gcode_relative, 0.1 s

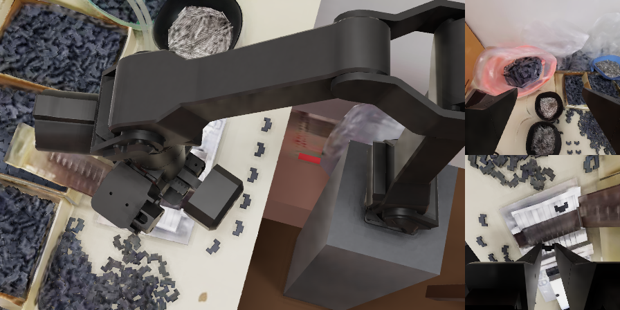R 279 -171 45, 7 -1 -100, 94 -33 6, 15. L 358 213 279, 77 -2 -64, -1 -100 2, 86. Camera 143 -2 756, 8 -29 -95, -96 -26 -1

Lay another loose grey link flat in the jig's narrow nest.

T1 G91 G1 X3.0 Y11.3 Z-2.0 A-0.3 B-0.4 C5.3 S11.5
